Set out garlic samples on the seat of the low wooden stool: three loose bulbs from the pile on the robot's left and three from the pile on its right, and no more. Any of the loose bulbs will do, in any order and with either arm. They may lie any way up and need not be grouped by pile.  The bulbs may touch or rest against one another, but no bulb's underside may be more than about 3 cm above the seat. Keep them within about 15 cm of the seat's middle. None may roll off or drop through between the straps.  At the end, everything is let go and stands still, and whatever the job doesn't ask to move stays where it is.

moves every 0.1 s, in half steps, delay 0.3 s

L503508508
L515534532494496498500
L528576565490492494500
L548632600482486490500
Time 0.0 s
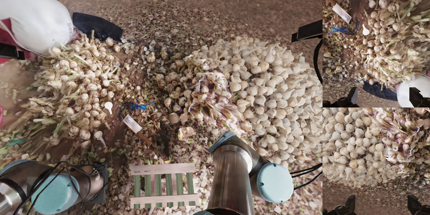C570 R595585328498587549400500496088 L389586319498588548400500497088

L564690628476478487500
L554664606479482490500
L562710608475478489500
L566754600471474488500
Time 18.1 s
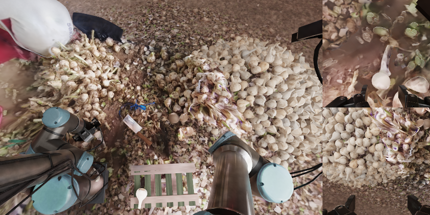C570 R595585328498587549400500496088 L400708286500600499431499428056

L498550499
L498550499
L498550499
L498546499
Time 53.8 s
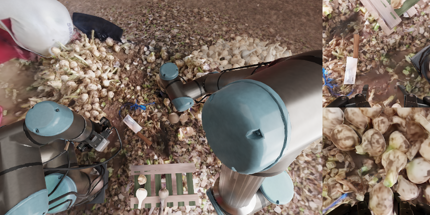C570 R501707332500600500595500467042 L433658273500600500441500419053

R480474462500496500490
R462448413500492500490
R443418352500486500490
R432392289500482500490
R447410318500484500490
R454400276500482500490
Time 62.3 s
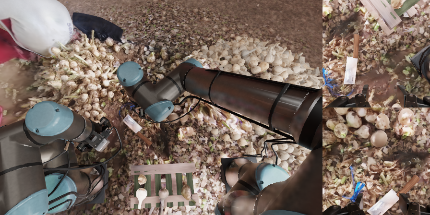C570 R472675312501600500504500400064 L433658273500600500441500419053

R556604724500586500500
R571614729500590500500
R560592677500570500500
R566590661500566500500
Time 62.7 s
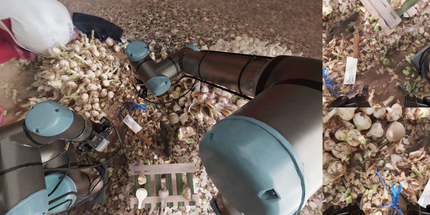C570 R475685340501600500468500405064 L433658273500600500441500419053

R566584640500558500500
R562576623500552500500
R552562596500540500500
R535542563500528500500
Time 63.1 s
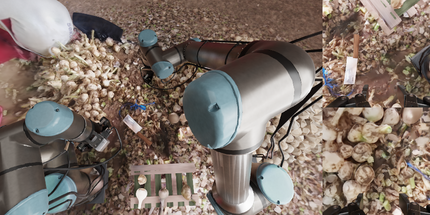C570 R483696364500600500440500420064 L433658273500600500441500419053

R521526537500516500500
R511514518500508500500
R503508508
R502506504
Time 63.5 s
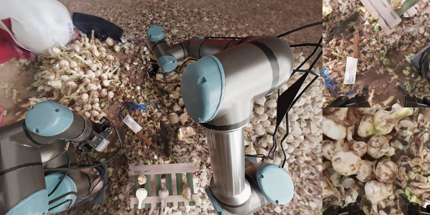C570 R489704376500600500427500432064 L433658273500600500441500419053

hold
hold
hold
hold
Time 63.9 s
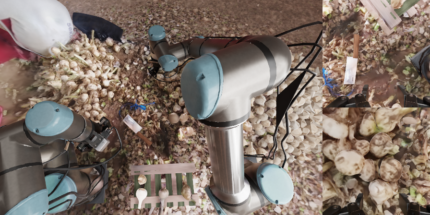C570 R490705378500600500425500434064 L433658273500600500441500419053

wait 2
R498510499
R498522499
R498534499
R498542499
R500548497
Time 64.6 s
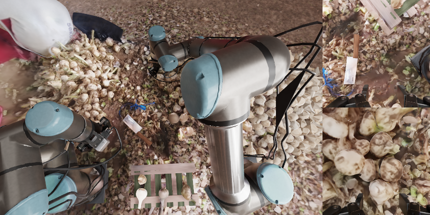C570 R490706378500600500425500434064 L433658273500600500441500419053

R498550496
R498552496
R498548496
R498540496
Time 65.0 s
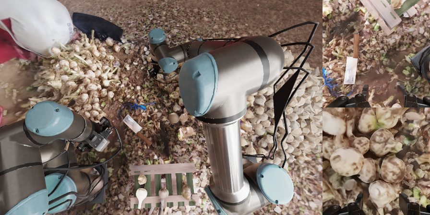C570 R490710378500600500425500434064 L433658273500600500441500419053

R498532496
R498524496
R498516496
R498512496500500500460
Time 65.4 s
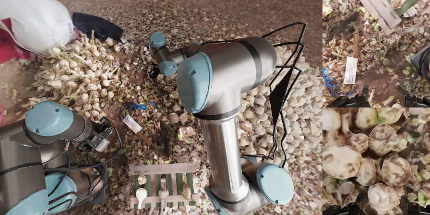C570 R490716378500600500425500434064 L433658273500600500441500419053

R498508496500500500460
R498506496500500500460
R500504497
R500492497500500500460
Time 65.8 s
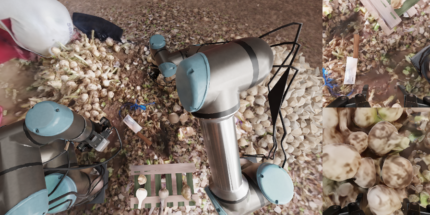C570 R490718378500600500425500434064 L433658273500600500441500419053

R500478497500500500460
R500466497500500500460
R500456497500500500460
R498448499
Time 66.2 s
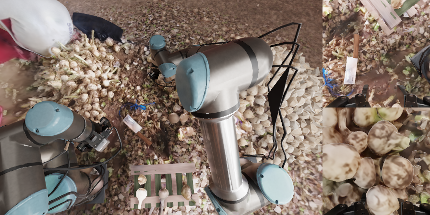C570 R490718378500600500425500434050 L433658273500600500441500419053

R498446499
R498446499
R500446500
R499454502
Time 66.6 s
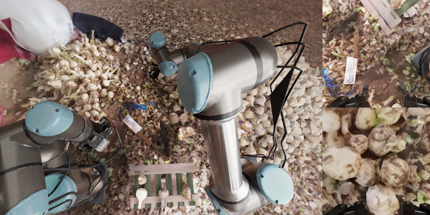C570 R490714378500600500425500434050 L433658273500600500441500419053

R499466502
R499476502
R499484502
R499490502
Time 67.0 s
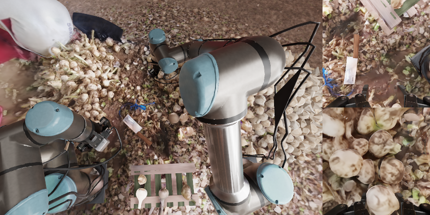C570 R490709377500600500425500434050 L433658273500600500441500419053

R499492502
R499494502
R499494502
R499494502
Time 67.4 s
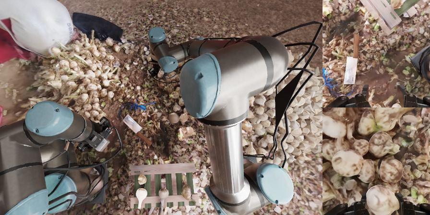C570 R490707377500600500425500434050 L433658273500600500441500419053

R499496502
hold
hold
hold
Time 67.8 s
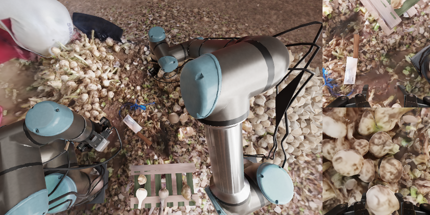C570 R490706378500600500425500434050 L433658273500600500441500419053

R497498495
R486490477500504500490
R468478451500506500490
R452462415500512500490
R434446378499516502490
R421432341499520502490
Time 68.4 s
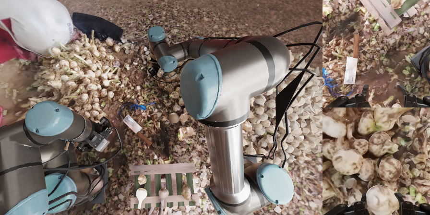C570 R489705377500600500424500435050 L433658273500600500441500419053

R413420305499524502490
R411412271500528500490
R432432313498524499490
R441430291498526499490
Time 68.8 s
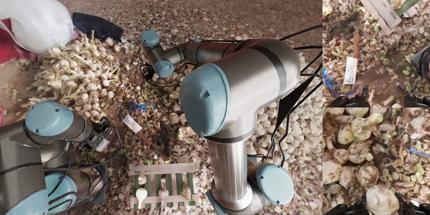C570 R482699364500600500421500439050 L433658273500600500441500419053

R451430271498528499490
R460424233500532500490
R473442282500526500490
R487442263500528500490
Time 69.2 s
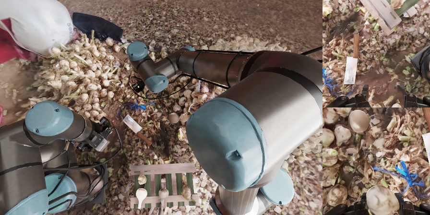C570 R472690340500600500415500448050 L433658273500600500441500419053

R505446249500530500490
R511460299500524500490
R525460280498528499490
R543464269498530499490
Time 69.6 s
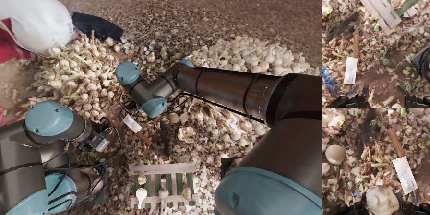C570 R468681311500600500409500459050 L433658273500600500441500419053

R561466248498534499490
R553476299500526500490
R568482301500528500490
R579490309500526500490
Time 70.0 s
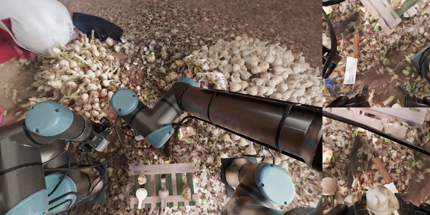C570 R470676284500600500405500470050 L433658273500600500441500419053

R591494308500528500490
R600498313500528500490
R601504333498526499490
R594506359498522499490
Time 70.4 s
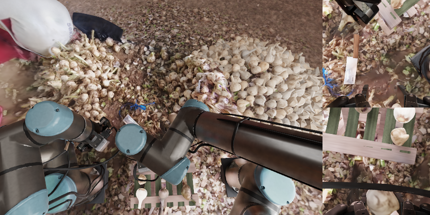C570 R477673259500600500402500481050 L433658273500600500441500419053

R579508388498518499490
R560508419498514499490
R539508449500508500490
R525506471
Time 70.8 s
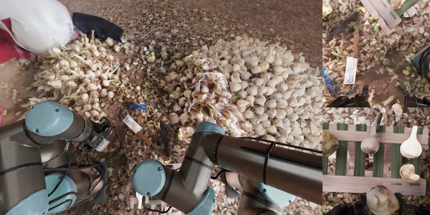C570 R488672239500600500400500492050 L433658273500600500441500419053

R513506485
R507504492
R503502497
R503502500
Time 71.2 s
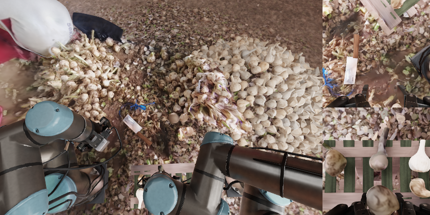C570 R494673231500600500400500496050 L433658273500600500441500419053

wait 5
R500512500
R500524500
R500536500
R502544501
R502548501
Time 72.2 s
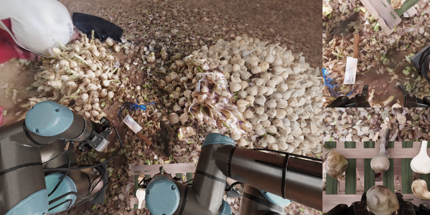C570 R495674231500600500400500496049 L433658273500600500441500419053

R502550501
R502550501
R502544501
R500534500
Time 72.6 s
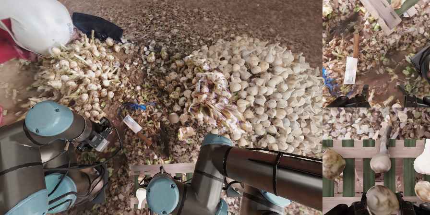C570 R495678231500600500400500496049 L433658273500600500441500419053

R500526500
R500518500498500499515
R500512500498500499515
R500508500500500500515
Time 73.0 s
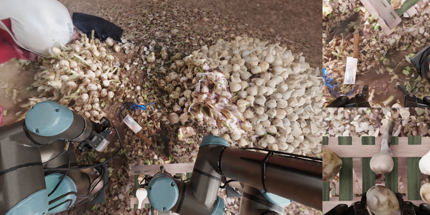C570 R495684231500600500400500496049 L433658273500600500441500419053

R500506500500500500515
R500492497500500500514
R501478498
R501466498
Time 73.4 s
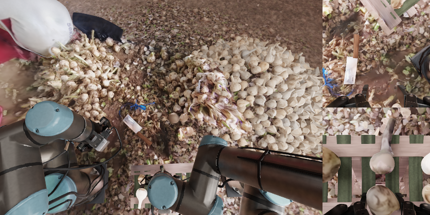C570 R495685231500600500400500496057 L433658273500600500441500419053

R498454499
R498450499
R498448499
R498448499
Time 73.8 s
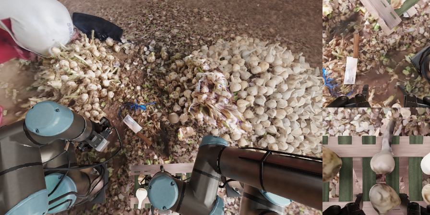C570 R495684231500600500400500496064 L433658273500600500441500419053

R498448499
R498456499
R498468499
R498480499
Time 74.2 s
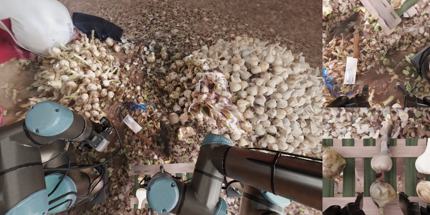C570 R495678231500600500400500496064 L433658273500600500441500419053

R498488499
R498492499
R498494499
hold
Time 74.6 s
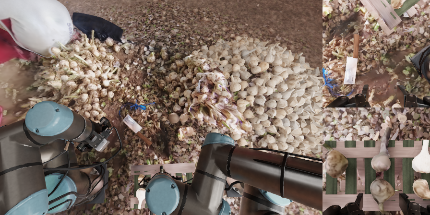C570 R495674231500600500400500496064 L433658273500600500441500419053

hold
hold
hold
hold
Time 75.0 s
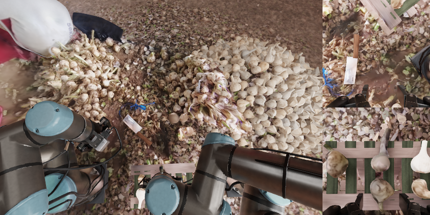C570 R495673231500600500400500496064 L433658273500600500441500419053

R490502515500508500500
R464502553500524500500
R428504618500550500500
R393510701500580500500
R407508679500570500500
R396522749500592500500
R427520696500570500500
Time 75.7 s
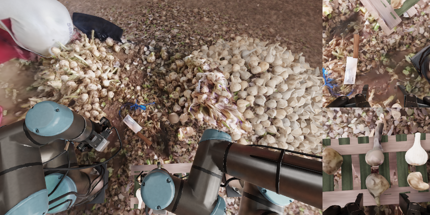C570 R492673234500600500400500502064 L433658273500600500441500419053

R429540773500592500500
R452534716500572500500
R463558797500596500500
R480548732500574500500
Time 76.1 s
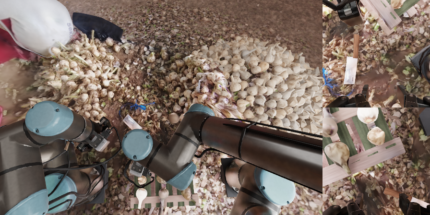C570 R479675262500600500408500538064 L433658273500600500441500419053

R504576809500596500500
R512562739500574500500
R544590799500594500500
R544572730500572500500
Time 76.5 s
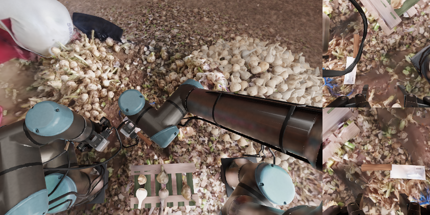C570 R473680292500600500426500568064 L433658273500600500441500419053

R576594771500586500500
R565574705500564500500
R592590726500574500500
R601594716500572500500
